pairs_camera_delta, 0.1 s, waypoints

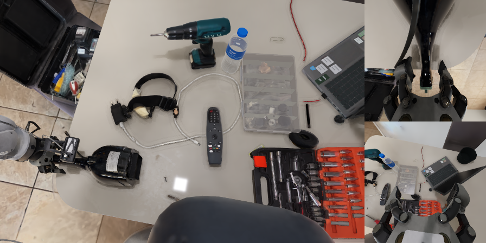R 471 -107 641, -3 -59 81, 100 -4 0, 121. L -364 120 938, 37 33 87, -13 95 -30, 63. Camera 953, 0 -30 -95

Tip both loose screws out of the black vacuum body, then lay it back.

L: position x=+0 y=+0 z=+0 rotation rx=-0.1 ry=+0.9 rz=-0.3 grip=-11
